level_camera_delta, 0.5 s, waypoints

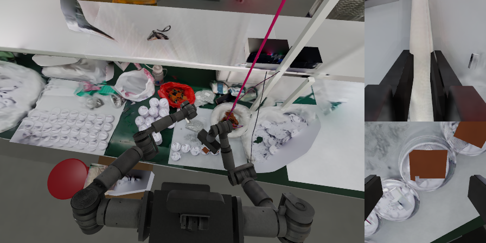R 167 1207 349, 0 100 0, 70 0 -72, 60. L 32 1268 589, 4 98 18, 88 -12 47, 10. Camera 1289, 1 92 40, 100 -1 0

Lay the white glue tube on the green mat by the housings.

R500500500500500500501 L500470501500500500492
